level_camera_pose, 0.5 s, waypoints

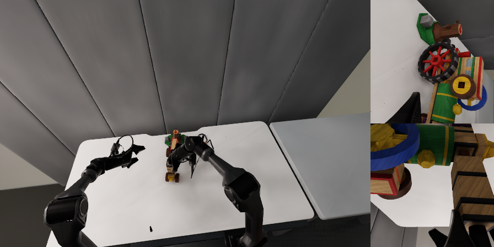R -97 801 431, -51 86 5, -9 1 -100, 31. L -264 805 488, 59 53 61, 52 -83 22, 90. Camera 1007, -2 76 65, 100 3 0
R476700358449586505491501400031 L434701372559553561552417522090

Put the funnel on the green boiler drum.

R476702358450586505490500400000 L434701372559553561552417522091
